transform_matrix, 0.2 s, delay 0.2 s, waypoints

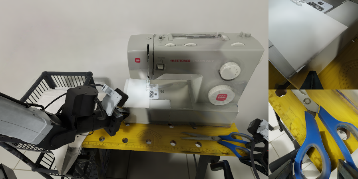R 199 -303 16, 39 54 -74, 81 -59 0, 55. L 284 74 69, 63 -60 -50, -68 -73 2, 0. Camera -63 -16 498, 74 11 -67, 10 -99 -6
right matrix: 0.438 0.809 0.392 0.199 0.600 -0.588 0.542 -0.303 0.669 -0.002 -0.743 0.016; gripper: 0.055
left matrix: 0.374 -0.684 0.627 0.284 -0.329 -0.730 -0.599 0.074 0.867 0.018 -0.498 0.069; gripper: 0.000

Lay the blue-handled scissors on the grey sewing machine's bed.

right matrix: 0.440 0.812 0.384 0.195 0.599 -0.584 0.549 -0.301 0.669 -0.012 -0.743 0.015; gripper: 0.056
left matrix: 0.365 -0.668 0.648 0.290 -0.325 -0.744 -0.584 0.075 0.872 0.002 -0.489 0.074
